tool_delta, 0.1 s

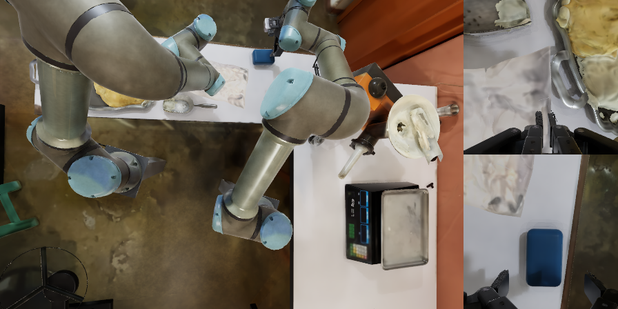R 353 912 521, -1 100 0, -9 0 100, 87. L -74 964 428, -36 93 1, -87 -34 37, 8. Camera 1051, 18 98 2, 98 -18 0

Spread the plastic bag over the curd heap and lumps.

R500500500500500500501 L497515492496500501492
